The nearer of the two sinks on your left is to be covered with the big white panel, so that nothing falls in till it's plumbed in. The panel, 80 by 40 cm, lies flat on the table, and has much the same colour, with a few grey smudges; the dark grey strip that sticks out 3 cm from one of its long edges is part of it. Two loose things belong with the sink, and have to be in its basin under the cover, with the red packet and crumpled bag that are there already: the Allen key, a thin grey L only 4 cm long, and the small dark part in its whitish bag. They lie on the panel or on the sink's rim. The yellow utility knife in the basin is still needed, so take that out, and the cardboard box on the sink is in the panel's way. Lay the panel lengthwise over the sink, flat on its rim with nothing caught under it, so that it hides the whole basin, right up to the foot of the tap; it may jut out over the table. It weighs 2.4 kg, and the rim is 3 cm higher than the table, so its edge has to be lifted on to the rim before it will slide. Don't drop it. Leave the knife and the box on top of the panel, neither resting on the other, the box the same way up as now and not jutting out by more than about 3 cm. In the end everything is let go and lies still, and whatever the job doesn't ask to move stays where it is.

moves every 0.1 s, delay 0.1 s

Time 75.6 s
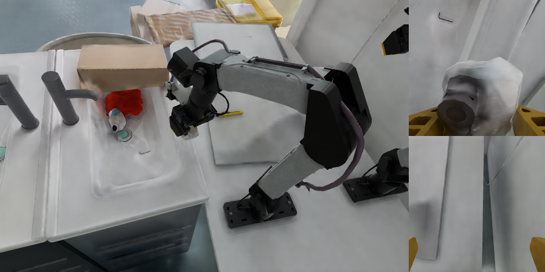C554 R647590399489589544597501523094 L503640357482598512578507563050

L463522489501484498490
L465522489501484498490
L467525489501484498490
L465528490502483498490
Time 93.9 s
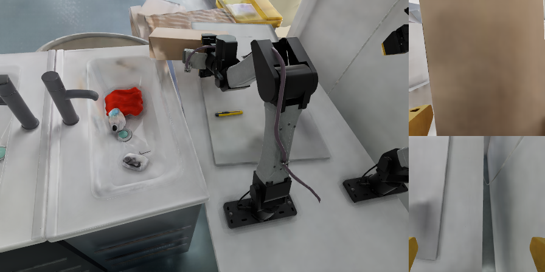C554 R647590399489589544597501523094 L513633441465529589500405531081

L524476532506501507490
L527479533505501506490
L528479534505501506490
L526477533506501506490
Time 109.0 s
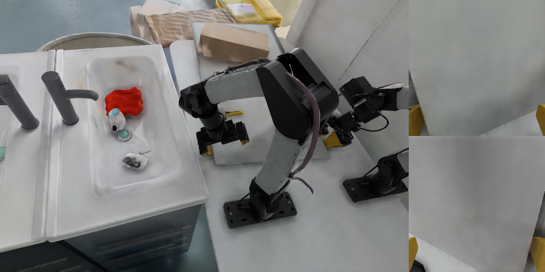C554 R611658366450586494586551508094 L536660355543590504589457513094

R457462485493489527500 L543485510509499476500
R455456486494489529500 L540480513510499477500
R454452485494489529500 L539476513511499477500
R454448484495489529500 L539473512510499477500
R453444484495489529500 L538469513511499477500
R452444486495489530500 L536471515511498478500
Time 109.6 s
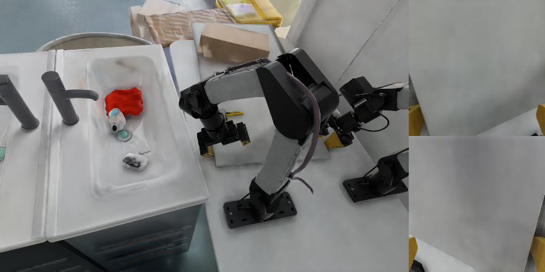C554 R612658365451587494587549508094 L537660354544590502589456513095

R450444489495489532500 L534473519513498480500
R449446490495490532500 L534475520513498480500
R449446490495490532500 L534475520513498480500
R450447490495490532500 L534475520513498480500
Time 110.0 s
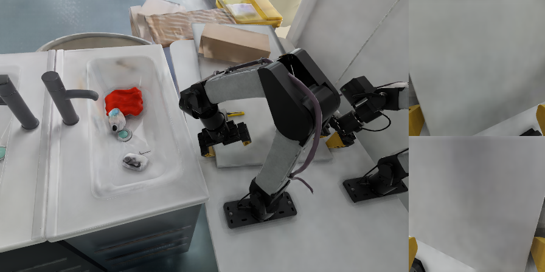C554 R612657364453588493587548508094 L538659353545589501588455513095

R449447490495490532500 L534475520513498480500
R449447490495490532500 L534475520513498480500
R449447490495490532500 L534475520513498480500
R449447490495490532500 L534476520513498480500
R449447490495490533500 L534476520513498480500
R450447490495490533500 L534475520513498480500
R450447490495490532500 L534475520513498480500
R449447490495490533500 L534475520513498480500
R500500500500500500500 L500500500500500500500
hold
R498499500 L502499500
R497498499 L502498501
R496498499 L502498501
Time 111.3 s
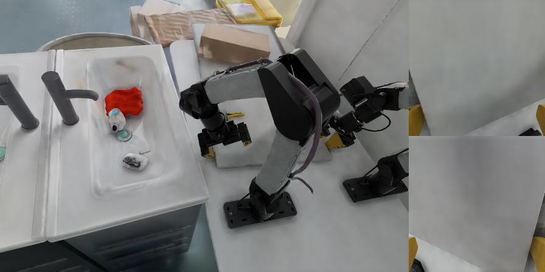C554 R612658364453588493588548508094 L538659353545589501588455514095

R500500499500499503500 L501501501503502501500
R503502499500499503500 L500503502505503502500
R505502498500498504500 L499504502506503503500
R503503498501498502500 L499504504505503502500
R501504498 L498504507505503502500
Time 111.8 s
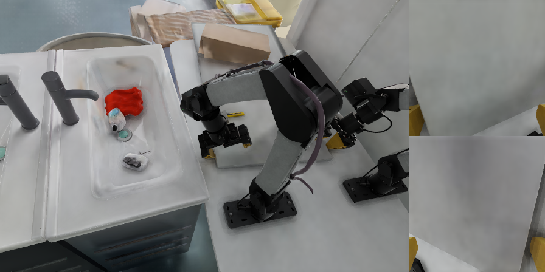C554 R613658364450587493586550508094 L538660352544590502589457513095

R499505497 L500504507504503501500
R499505496 L502504507504503501500
R499506495 L503504507503503500500
R500506495 L504504507503503500500
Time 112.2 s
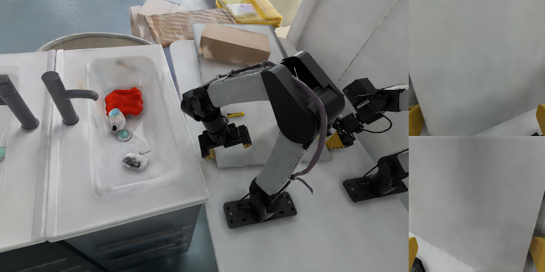C554 R612658365448585494585552509094 L538660352543590503590457513094

R500506495 L504504507503504500500
R500506495 L503504507503504500500
R500506495 L503504506504504499500
R500506495 L503503506504504499500
